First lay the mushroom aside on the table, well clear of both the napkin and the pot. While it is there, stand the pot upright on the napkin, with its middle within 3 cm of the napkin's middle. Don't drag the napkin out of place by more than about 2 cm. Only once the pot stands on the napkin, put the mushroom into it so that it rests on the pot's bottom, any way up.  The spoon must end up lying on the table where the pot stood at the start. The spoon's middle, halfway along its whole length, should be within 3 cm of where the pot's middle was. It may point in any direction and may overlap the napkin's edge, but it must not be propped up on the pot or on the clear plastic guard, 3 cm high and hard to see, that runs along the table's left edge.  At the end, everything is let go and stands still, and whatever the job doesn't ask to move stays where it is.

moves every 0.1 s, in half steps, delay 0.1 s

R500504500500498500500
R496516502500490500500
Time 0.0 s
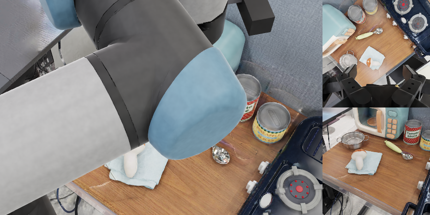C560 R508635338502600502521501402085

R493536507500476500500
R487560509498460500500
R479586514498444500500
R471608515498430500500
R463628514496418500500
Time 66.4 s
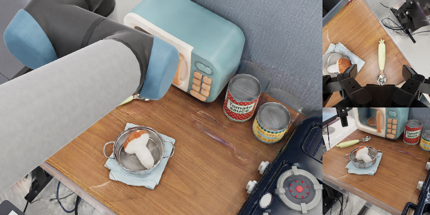C560 R471684372499600499473501596084

R500480500
R500488502
R500492502
R500494504
R502496504
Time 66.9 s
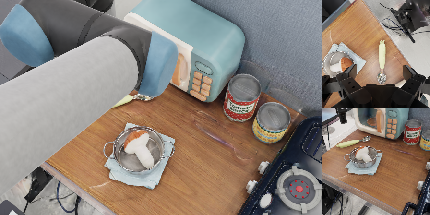C560 R471681371499600499473500596085

R502498502
R500498502
hold
hold
hold
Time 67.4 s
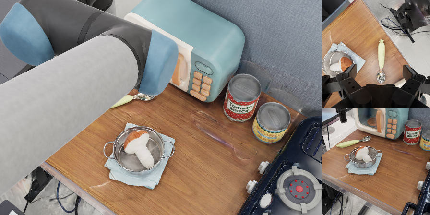C560 R471681372499600500473500596085

hold
hold
hold
hold
hold
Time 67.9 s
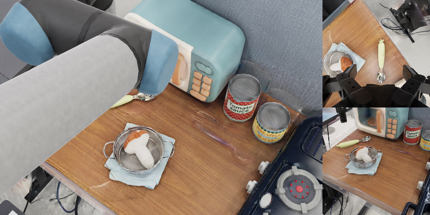C560 R471681372499600500473500596085

hold
hold
hold
hold
hold
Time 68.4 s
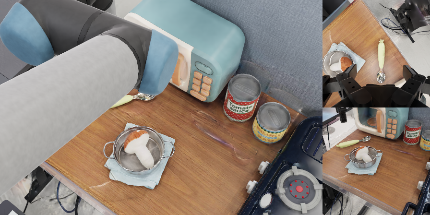C560 R471681372499600500473500596085

done
